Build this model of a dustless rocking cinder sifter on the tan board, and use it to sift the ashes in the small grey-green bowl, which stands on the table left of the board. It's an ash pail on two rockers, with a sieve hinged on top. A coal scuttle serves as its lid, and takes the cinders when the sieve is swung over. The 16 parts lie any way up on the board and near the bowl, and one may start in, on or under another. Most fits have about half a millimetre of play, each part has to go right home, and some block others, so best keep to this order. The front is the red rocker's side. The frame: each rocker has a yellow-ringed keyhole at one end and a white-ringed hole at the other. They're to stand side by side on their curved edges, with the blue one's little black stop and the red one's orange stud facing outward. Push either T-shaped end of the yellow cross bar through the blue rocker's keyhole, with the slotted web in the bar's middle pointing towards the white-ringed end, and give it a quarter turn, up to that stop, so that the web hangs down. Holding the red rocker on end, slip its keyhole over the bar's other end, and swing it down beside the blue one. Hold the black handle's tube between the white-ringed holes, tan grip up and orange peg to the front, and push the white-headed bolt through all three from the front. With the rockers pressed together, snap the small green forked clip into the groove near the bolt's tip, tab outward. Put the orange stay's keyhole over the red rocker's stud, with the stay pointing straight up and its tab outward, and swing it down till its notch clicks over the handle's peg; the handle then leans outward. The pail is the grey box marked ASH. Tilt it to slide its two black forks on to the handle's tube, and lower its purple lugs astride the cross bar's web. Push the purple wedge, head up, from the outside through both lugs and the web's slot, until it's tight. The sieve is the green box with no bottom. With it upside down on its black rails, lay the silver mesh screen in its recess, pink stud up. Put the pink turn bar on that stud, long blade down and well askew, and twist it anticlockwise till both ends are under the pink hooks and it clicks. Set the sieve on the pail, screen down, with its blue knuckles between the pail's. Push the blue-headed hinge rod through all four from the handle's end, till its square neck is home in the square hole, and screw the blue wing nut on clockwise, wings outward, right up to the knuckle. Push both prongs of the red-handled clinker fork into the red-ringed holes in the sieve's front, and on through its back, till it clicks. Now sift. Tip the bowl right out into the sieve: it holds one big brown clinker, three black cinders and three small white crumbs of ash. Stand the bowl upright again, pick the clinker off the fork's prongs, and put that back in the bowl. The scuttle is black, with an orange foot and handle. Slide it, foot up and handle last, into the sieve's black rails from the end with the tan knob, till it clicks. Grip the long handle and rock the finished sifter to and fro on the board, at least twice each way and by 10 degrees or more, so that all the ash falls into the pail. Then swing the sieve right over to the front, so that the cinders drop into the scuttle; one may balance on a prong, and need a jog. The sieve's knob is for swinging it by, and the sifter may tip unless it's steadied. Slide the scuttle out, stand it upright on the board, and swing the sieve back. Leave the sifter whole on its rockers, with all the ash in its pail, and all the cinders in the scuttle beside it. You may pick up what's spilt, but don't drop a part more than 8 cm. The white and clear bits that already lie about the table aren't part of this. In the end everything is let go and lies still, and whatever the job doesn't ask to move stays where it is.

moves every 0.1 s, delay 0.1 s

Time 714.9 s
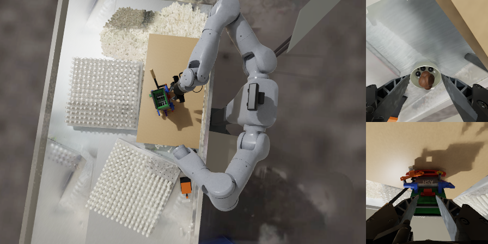C586 R482736306453587488526501403039e544677384 L509790209515597479582500557066e536664198

hold
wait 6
R505502505496504495500 L500490500
R510504510493508490500 L500479500
R513506517489515484500 L495462507501501501490e513466522
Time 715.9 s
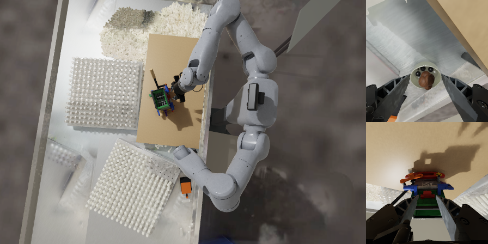C586 R483736306455588487525498403039e545677385 L510789209515597480582499557066e537663197

R516508521486520479500 L491450514502502502490e518457532
R515508521484523477500 L483443523502503504490
R514508518483524476500 L480444532504503504490
R511506515482525475500e514504511 L478445541506504505490e521471530
